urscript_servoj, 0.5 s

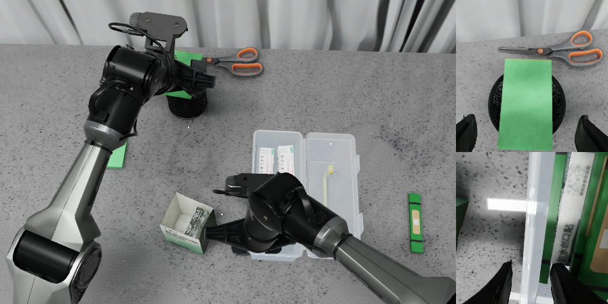R joints 44 103 -82 9 67 37, 236 -3 29, 0 16 -99, 8 -98 -16, 28. L joints -21 116 -124 7 65 -15, 513 137 164, 66 -10 -75, -15 -99 0, 75. Camera 3 5 859, 45 4 -89, 4 -100 -2
servoj([0.7637, 1.7988, -1.4302, 0.1520, 1.1632, 0.6412]) # right
rq_move(183) # right
servoj([-0.3743, 2.0246, -2.1578, 0.1158, 1.1268, -0.2562]) # left
rq_move(62) # left

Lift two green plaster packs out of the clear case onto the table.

servoj([0.8383, 1.7531, -1.4527, 0.0209, 1.1587, 0.8080]) # right
rq_move(181) # right
rq_move(64) # left
